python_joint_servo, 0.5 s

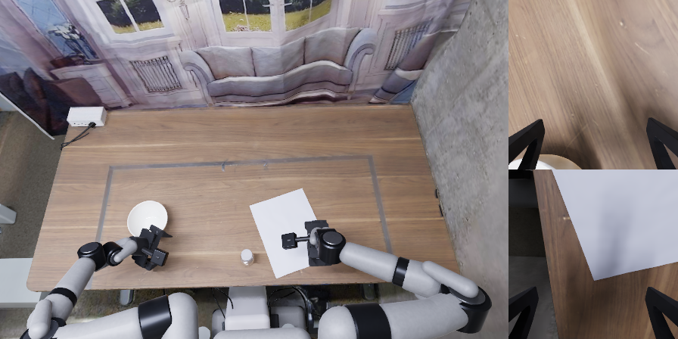R joints -54 74 -75 -142 -7 58 -59, 293 -184 140, -3 0 -100, 100 0 -3, 89. L joints -2 97 -24 -110 -4 -39 -35, 330 308 75, 12 -54 -83, -86 37 -36, 85. Camera 37 5 1221, 45 -1 -89, -4 -100 -1
right.servo_j([-0.948, 1.295, -1.316, -2.484, -0.114, 1.011, -1.022])
right.gripper.move(0.089)
left.servo_j([-0.030, 1.701, -0.417, -1.920, -0.077, -0.676, -0.616])
left.gripper.move(0.085)

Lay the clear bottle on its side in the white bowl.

left.servo_j([-0.041, 1.350, -0.796, -1.914, 0.398, -0.619, -0.626])
left.gripper.move(0.086)
